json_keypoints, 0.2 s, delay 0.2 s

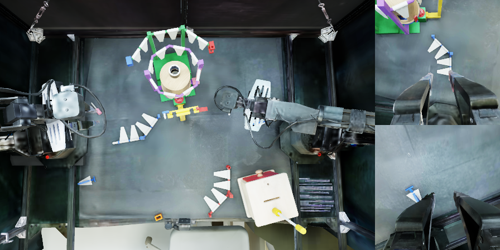R 115 -229 130, 25 -5 -97, 94 -22 25, 26. L 54 235 299, 9 -52 -85, -98 -19 2, 21. Camera -20 6 857, 9 -2 -100, -1 -100 2
{"right": {"points": [85.0, -223.3, 246.1, 93.4, -223.9, 124.2, 136.4, -233.7, 135.8]}, "left": {"points": [43.0, 297.6, 400.8, 33.2, 231.1, 299.3, 73.8, 239.1, 298.6]}}

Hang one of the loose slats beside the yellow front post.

{"right": {"points": [80.3, -241.6, 228.9, 79.7, -247.7, 106.9, 124.3, -253.2, 115.5]}, "left": {"points": [43.0, 297.5, 400.9, 33.0, 231.0, 299.3, 74.0, 239.1, 298.6]}}
